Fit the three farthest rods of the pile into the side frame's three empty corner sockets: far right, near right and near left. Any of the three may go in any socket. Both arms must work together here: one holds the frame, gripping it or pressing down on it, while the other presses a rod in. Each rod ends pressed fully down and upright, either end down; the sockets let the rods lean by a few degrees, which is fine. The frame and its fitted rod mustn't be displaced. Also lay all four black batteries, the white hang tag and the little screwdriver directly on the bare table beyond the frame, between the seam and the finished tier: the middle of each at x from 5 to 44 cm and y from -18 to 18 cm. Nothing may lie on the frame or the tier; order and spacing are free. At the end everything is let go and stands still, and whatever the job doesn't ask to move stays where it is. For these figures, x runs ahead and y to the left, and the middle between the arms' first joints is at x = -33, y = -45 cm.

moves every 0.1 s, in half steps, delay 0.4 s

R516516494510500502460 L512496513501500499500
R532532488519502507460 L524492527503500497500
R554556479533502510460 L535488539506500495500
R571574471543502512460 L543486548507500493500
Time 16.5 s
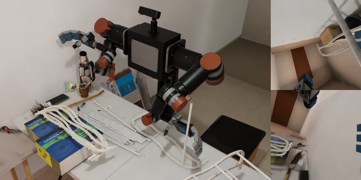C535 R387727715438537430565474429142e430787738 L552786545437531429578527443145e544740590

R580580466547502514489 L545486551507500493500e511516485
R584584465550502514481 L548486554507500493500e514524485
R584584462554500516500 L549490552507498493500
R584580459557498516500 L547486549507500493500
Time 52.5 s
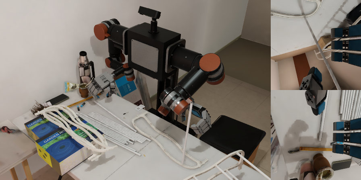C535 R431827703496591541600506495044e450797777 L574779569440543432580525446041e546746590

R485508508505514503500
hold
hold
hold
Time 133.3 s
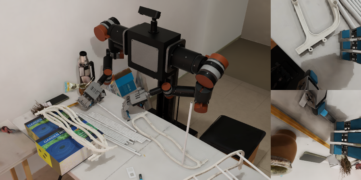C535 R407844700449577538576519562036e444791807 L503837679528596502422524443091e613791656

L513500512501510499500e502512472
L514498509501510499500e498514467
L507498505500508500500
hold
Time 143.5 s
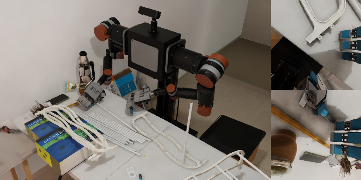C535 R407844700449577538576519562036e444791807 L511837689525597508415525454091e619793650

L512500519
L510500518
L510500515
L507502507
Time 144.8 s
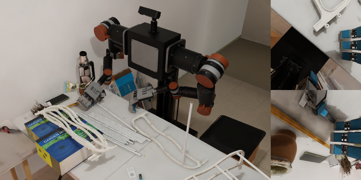C535 R407844700449577538576519562036e444791807 L516837696525597507415525454090e621792651

L512502519
L512500519
L510500518
L510500518
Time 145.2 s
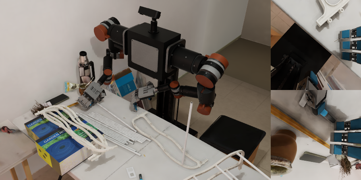C535 R407844700449577538576519562036e444791807 L518837700525597507415525454090e621792652

L512500519
L512500519
L510500518
L510500518
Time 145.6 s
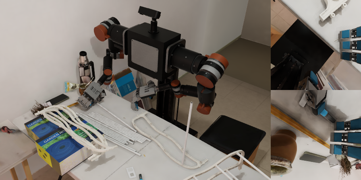C535 R407844700449577538576519562036e444791807 L520837705525597507415525454090e622791653

L510500515
L509500513
L504498507
L501494501
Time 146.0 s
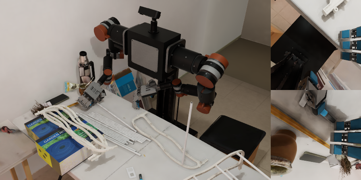C535 R407844700449577538576519562036e444791807 L522837708525597507415525454090e622791654

L500488500
L500482500
L499488501e510490515
Le507494510
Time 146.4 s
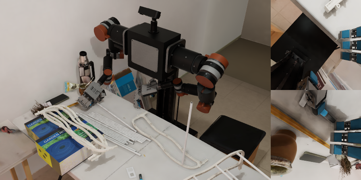C535 R407844700449577538576519562036e444791807 L524836710525597507415525454090e623790655

hold
hold
hold
L496490496499498501460
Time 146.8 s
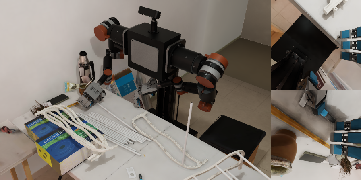C535 R407844700449577538576519562036e444791807 L523834710525597507415525454091e624789657

L493480493496496504460
L481494482492494512496
L469512471488490516492
L467518466483490517500
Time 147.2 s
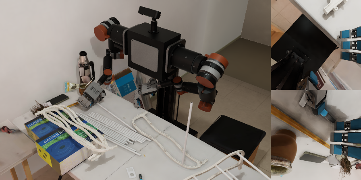C535 R407844700449577538576519562036e444791807 L523833709524597507415524453047e623790656

L465516467485490519500
L465516467485490519500
L465516467485490519500
L465516467483490517500
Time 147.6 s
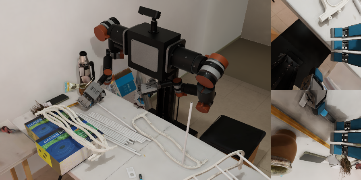C535 R407844700449577538576519562036e444791807 L518834704513599501417511446039e619791653

L466516468483490517500
L476516479489492512500
L485516486494496508500e485496510
L493508493e500496508
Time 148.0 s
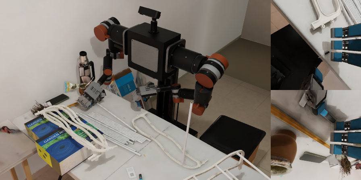C535 R407844700449577538576519562036e444791807 L509838696497599488422490438039e611793650

L500504497
hold
hold
L505506503499500501505
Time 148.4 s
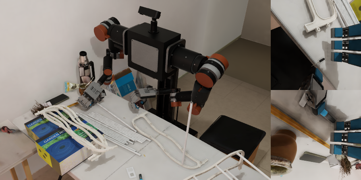C535 R407844700449577538576519562036e444791807 L506841693492598484425483436040e607793651

L512510505498500504505
L508510503
L501512501
L500506500
hold
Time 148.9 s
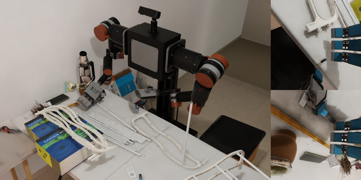C535 R407844700449577538576519562036e444791807 L507842693490598483425482436043e607793651

hold
hold
L500502500499502501500
L500502500499504501500
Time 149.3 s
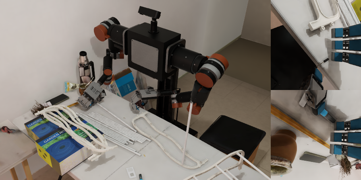C535 R407844700449577538576519562036e444791807 L508843694490598483425481436043e606793651

L501502499500506500500
L501504499500506500500
L500506497
L500506500
L500506500
L500506500e508500503
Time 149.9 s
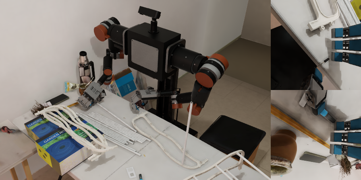C535 R407844700449577538576519562036e444791807 L508844694490598483423481439043e606793650

L500506500e510500505
L501508499
L500504500
hold
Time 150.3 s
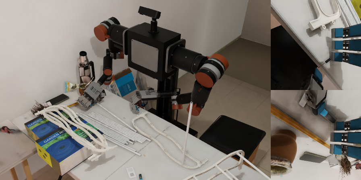C535 R407844700449577538576519562036e444791807 L508845693489598483423481439043e607793650

hold
hold
hold
hold
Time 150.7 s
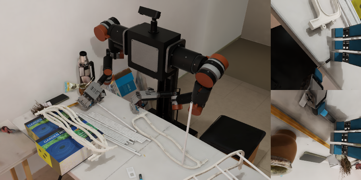C535 R407844700449577538576519562036e444791807 L508845693489598483423481439043e607793650

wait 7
L500504500500504500496
L500506500
L503504500
L503504500
hold
hold
hold
hold
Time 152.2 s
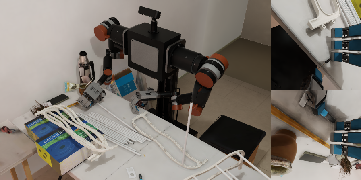C535 R407844700449577538576519562036e444791807 L507845693489598483423481440041e607793650

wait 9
L501504501499500499488
L501504501499500499488
L501502501
hold
hold
hold
hold
hold
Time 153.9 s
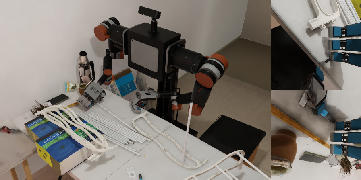C535 R407844700449577538576519562036e444791807 L507845693489598483423481439029e607793650

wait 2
L500500500
hold
L503500500
L501498501
L500494500
L499492499
L499492499
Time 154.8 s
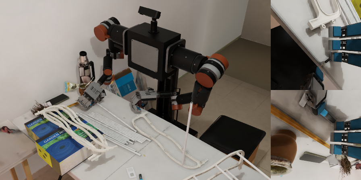C535 R407844700449577538576519562036e444791807 L508845693490598483423481440029e607793650

L499490499
L499488499e515500505
L499488499e517498507
L499494499
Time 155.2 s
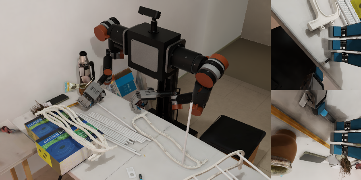C535 R407844700449577538576519562036e444791807 L508844693490598483423481440029e609793650

hold
hold
hold
R501484499 L502486490
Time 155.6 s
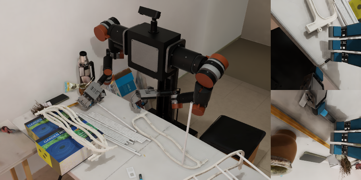C535 R407844700449577538576519562036e445791807 L507842693490598483423481440029e611793650

R503466500 L501470480
R532464488 L507478445500494500500
R560466474 L511490410501488499500
R583462464499502496500 L512492396500488497500
R597460456 L511490389499490499500
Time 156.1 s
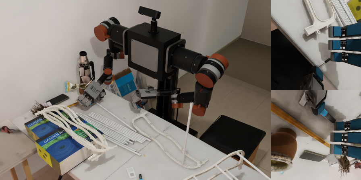C535 R409839700448577538576520562036e450792805 L508838688490598483423481439029e615794647

R605466455495502494500 L511492386500488497500
R606470456491504492500 L514492386500488497500
R608484462487506488500 L512492387499488499500
R612496467481506482500e507502475 L511492386497488497500
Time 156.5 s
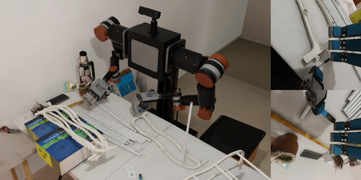C535 R424831693449577539576519562036e461791800 L510836668493598482428482433029e622796639

R609512475472508477500e487508482 L511492386500486497500
R606524478465510473500 L511490386500486497500
R603530483468510473500 L511492386500480497500
R603532483466510471500 L511492386500472497500
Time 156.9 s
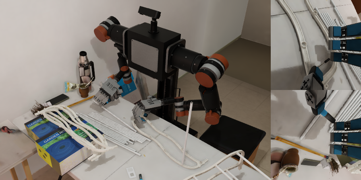C535 R449827684460586532581517555036e471791793 L512834643497598481434484426029e628796628

R579534486476508479500 L509494387500462494500
R553538490484506488500 L508496389502452493500
R526536496491502492500e492508470 L506498390505446493500
R504532499e483510478 L503498390505442493500
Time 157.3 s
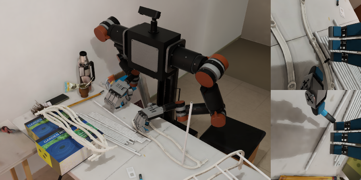C535 R473834680485599507590510543036e471792788 L515833617503598481447486416028e630796625

R500522500 L502498391503444495500
R500512500 L501498390502448496500
R500506500 L498498387502460496500
L498500387502472496500
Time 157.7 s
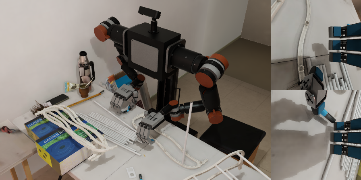C535 R479842679492600500591507541036e471792783 L517832588517598488491489401028e617797635

L498502384501480499500e447502440
Re489504491 L495502384500486500500e459500427
Re488506489 L495500384499490499500
L498500384500492500500
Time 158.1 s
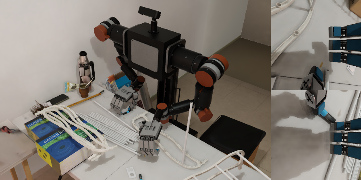C535 R479843679492600500591508541036e470793782 L517833566524597495517491402028e601797635

L497502382500492500500
L497502382499492499500
L499506399499492499500
L498514416499494499500
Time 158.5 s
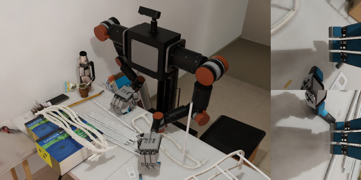C535 R479843679492600500591508541036e469793781 L517835538524597498526492404028e590796619

L498526453
Re488504489 L499532487
Re487506488 L500524497
L501510499
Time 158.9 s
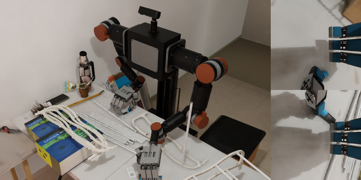C535 R479843679492600500591508541036e468793781 L516838518525597499531491405028e585793608

L500504500
hold
hold
hold
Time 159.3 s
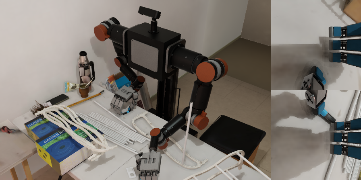C535 R479843679491600500591508541036e467794780 L516843517526597499531491405028e583791604

hold
hold
hold
R500500500500500500520 L499482501500500500517
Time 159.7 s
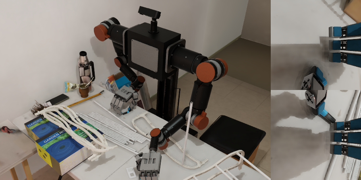C535 R479843679492600500591508541036e467794780 L516843517526597499531491405028e584791604

R500500500500500500520 L500466503500500500517
R500500500500500500507 L500462533500502503507
L499460559
R500490500 L501460585501506501500
